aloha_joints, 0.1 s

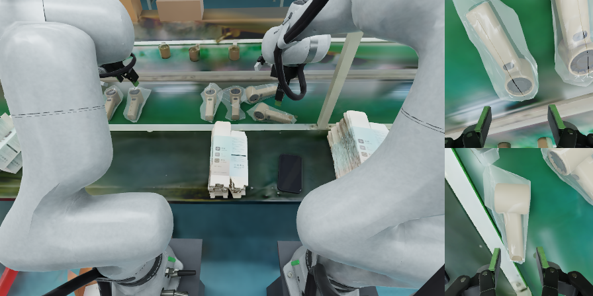R joints -14 23 18 -117 -7 138 -59, 590 -182 94, -2 4 -100, 93 -36 -4, 46. L joints 7 39 14 -95 -31 141 -115, 699 449 93, 25 -10 -96, 37 93 0, 71. Camera -110 5 717, 59 4 -80, 3 -100 -3
[0.122, 0.677, 0.251, -1.660, -0.549, 2.464, -2.016, 0.83, -0.239, 0.410, 0.317, -2.042, -0.124, 2.407, -1.021, 0.54]

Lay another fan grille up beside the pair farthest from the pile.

[0.122, 0.677, 0.251, -1.660, -0.549, 2.464, -2.016, 0.83, -0.269, 0.377, 0.341, -2.079, -0.085, 2.419, -1.081, 0.53]
